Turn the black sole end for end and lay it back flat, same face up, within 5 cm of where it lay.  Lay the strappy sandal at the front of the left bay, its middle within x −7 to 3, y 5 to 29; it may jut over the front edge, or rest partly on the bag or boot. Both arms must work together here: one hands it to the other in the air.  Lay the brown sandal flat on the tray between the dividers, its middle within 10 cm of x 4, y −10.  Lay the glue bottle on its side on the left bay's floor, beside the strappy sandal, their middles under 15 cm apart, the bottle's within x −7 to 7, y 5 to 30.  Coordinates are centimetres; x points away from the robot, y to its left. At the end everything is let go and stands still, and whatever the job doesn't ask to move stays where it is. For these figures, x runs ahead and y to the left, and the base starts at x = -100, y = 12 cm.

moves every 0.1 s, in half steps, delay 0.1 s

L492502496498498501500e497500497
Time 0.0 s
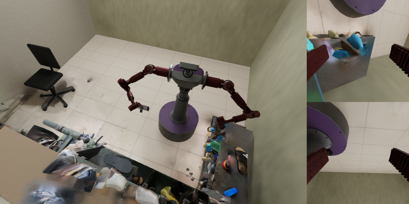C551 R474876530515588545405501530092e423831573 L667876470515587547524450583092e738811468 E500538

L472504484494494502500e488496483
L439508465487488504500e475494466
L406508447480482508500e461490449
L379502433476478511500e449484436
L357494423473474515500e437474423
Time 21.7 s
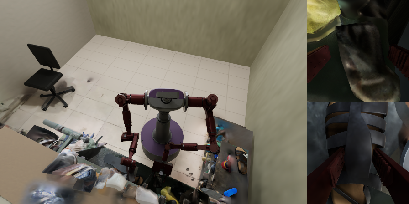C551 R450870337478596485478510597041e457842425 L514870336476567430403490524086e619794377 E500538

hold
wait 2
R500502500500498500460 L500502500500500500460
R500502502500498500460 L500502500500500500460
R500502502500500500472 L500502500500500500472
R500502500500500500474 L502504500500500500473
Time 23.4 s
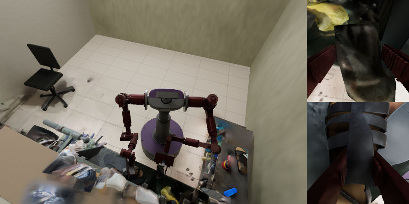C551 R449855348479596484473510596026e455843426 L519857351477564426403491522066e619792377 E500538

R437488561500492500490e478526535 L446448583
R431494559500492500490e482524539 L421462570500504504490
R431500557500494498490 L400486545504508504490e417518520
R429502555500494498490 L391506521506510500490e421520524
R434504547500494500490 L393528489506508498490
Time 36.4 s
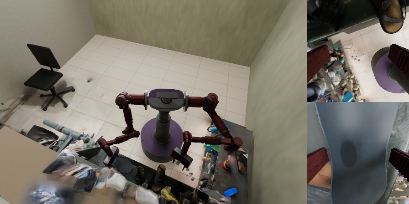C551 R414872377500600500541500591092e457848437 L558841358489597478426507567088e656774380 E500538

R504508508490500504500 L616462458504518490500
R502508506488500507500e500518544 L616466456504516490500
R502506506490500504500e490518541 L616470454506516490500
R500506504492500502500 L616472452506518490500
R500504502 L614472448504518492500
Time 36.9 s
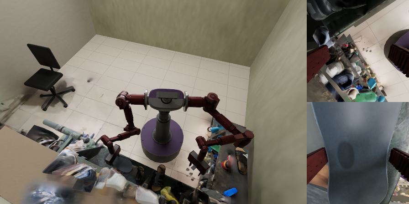C551 R415873379497600491541509591092e458851445 L588833347495599484441511580088e675769390 E500538

L614474446506516494500
Re482508509 L611476443506516494500
Re478508509 L607476441506518496500
L605478437508518496500
L605480435510518498500
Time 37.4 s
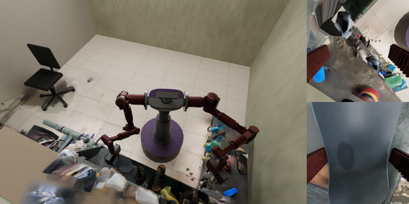C551 R415873379496599490541511590092e457852447 L617826331499599489458510590088e685766397 E500538

L603484433510518500500
L599486431510518500500
L583500440510514500500
Re482506507 L568510451508510500500
Re482506507 L543520468506508500500
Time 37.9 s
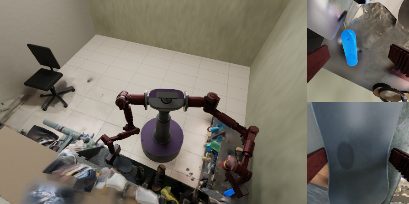C551 R415873379496599490541511590092e456853447 L643824314499600497474502596088e683763396 E500538

L523528481
L510522492
L502518498
L500510500
hold
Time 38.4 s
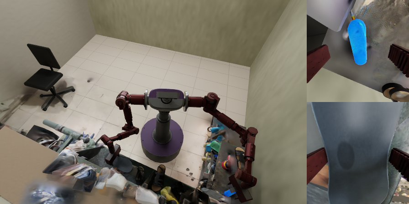C551 R415873379496599490541511590092e454853448 L647828310499600499476500597088e681764394 E500538

hold
hold
hold
R500500500500500500478 L500504500502498500470
R500500500500500500478 L500510500502496500470
R500500500500500500482 L502520500500490498488
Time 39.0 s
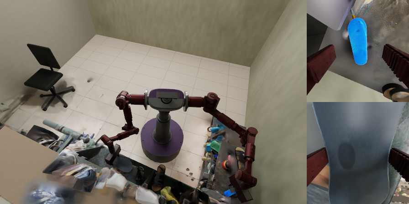C551 R415873379496599490541511590089e454853448 L648829310499600500475500597066e681765394 E500538

R500500500500500500482 L504530500500486498500
R500500500500500500482 L504532502500488500500
L502530502500492500500
L502528500
L500524500
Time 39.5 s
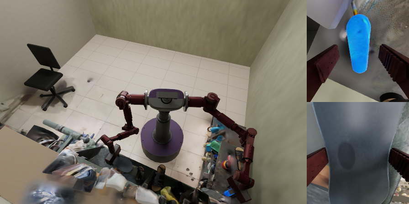C551 R415873379496599490541511590089e454853448 L648836310500600500467500594059e681767394 E500538

L500522500
L500520500
Re490504504 L500514500
Re490504504 L500510500
L500506502
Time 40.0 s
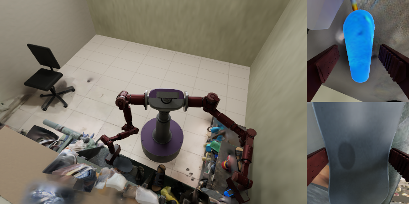C551 R415873379496599490541511590089e453854448 L648841310500600500467500594059e681769394 E500538

hold
hold
hold
hold
R500492500 L500500500500498500460
R500484502 L498500498500500500460
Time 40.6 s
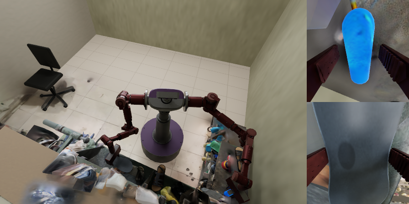C551 R415873379496599490541510590089e453854448 L648841310500600500467500594048e681769394 E500538

R500470500500496502490 L500500500500500500477
R500456498500494502490 L500500500500500500480
R500448494500482502490 L500498502500500500480
R502444490500470502490 L500496504500500500480
R501454486498454504490 L501488514
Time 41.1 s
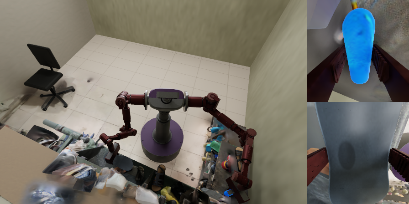C551 R415864379496600491531510594089e448853442 L648841310500600500466500594036e682769395 E500538

R503464482498442506490 L499480526
R505478482500438508490 L484474545500500498490
R505488480502434508490 L471470559500500496490
R505496482502434506490e466498492 L445474573498502494490
R505498482502434506490e468498494 L426478578496502490490
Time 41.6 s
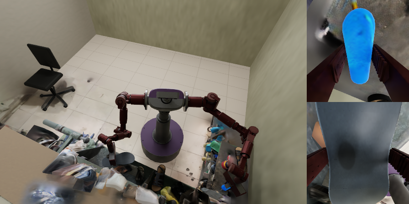C551 R417857374496599489475510596089e436852437 L643836322502600500466500594036e686768399 E500538

R509500482502434506490 L412486578494502490490
R509500484502434508490 L404492577492502490490
R509500488500434508490 L397502569492504492490
R510500492500434506490 L391508561492504494490
R510500494502434508490 L386516549
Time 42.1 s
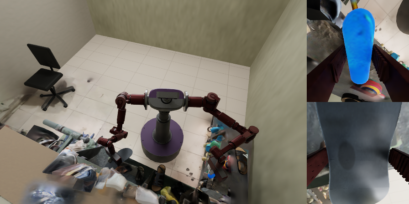C551 R420857370497599489422505563088e427851436 L619834342510599493467510594036e684768397 E500538

R512500493502434508490 L382524542
R514500497502434508490 L379530526500500502490
R514500501502434506490e446490503 L377534514502500504490
R514500505502434506490e442490503 L376538500504500506490e407500448
R514500509502434508490 L377540490504500506490e402500453
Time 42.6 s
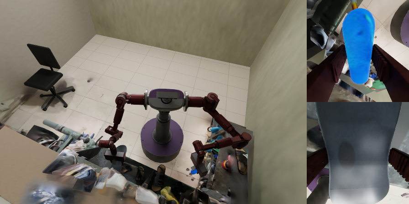C551 R424857369498599489400498504088e415849436 L588840349508599493466510594036e666769385 E500538

R516502509502434508490 L381542478504500506490
R516502509502434506490 L382546470506502506490
R515504511504434506490 L388550463506500506490
R515508513504434506490e446482503 L390552461506500506490
R515510513504436506490e444480503 L408556466504500506490
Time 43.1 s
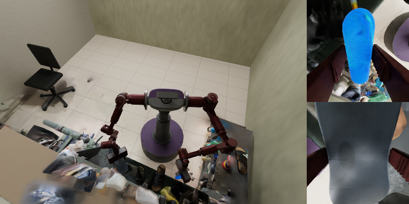C551 R428858372498600491417493444089e405847437 L557852341503600497465503594036e641773376 E500538

R511510514504436506490 L427558471504500506490
R511518511504446506490 L455558482
R508528510504456504490 L474554493
R506538508502472502490 L488544499
R502546504502486502490 L498536500
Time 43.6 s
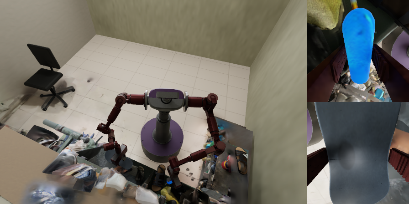C551 R431863375498600492454492411089e395844440 L543866336500600500465500594036e624780374 E500538

R500546504502494502490 L500526500
R500542502 L500518500
R500530502 L500510500
R500518502 L500506500
R500510500
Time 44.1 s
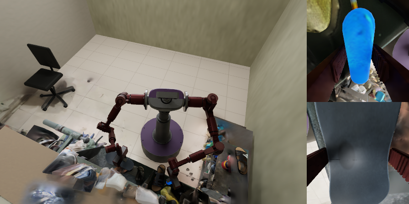C551 R432872375498600493458493409089e394846445 L543871336500600500465499594036e624782375 E500538

R500508500
R500504500
hold
hold
hold
R500500500500500500514 L500500500500500500515
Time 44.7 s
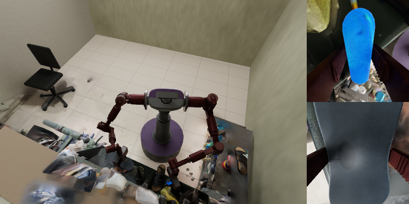C551 R432873375498600493458493409089e394846446 L543872336500600500465499594036e623783375 E500538

L500500500500500500515
R500498502 L500498500500500500507
R500496502 L500494500
R500486500 L500482500
R500474500 L500470500
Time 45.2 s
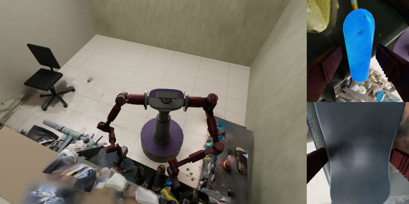C551 R432873376497600494458493409093e394846445 L543871336500600501465499594050e624782375 E500538

R498456500496500500500 L508452508
R496440498492500502500 L517440515
R496438498488500503500 L531428526
R496438498486500505500 L542422536
R494456500488500505500 L544430536
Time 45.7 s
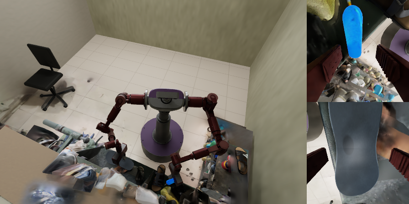C551 R431861376495599488459487410093e393844441 L547857341500600501466499594050e630776374 E500538

R496472500490500503500 L542438536
R498488500 L531456526
R498496500 L521472517
L510488507
L504496502
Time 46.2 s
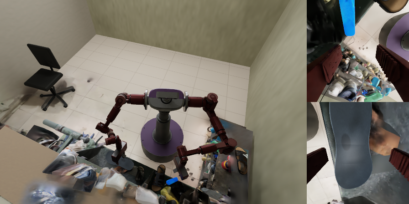C551 R430855376494598482459481411093e393843440 L555845348500600501466499594050e641771375 E500538

hold
hold
hold
hold
hold
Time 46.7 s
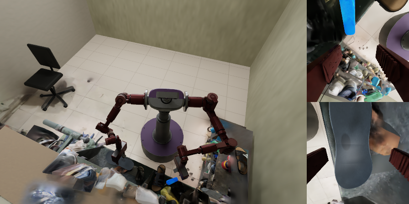C551 R430855376494598482459481411093e393843440 L555845348500600501466499594050e641770375 E500538

hold
hold
hold
hold
hold
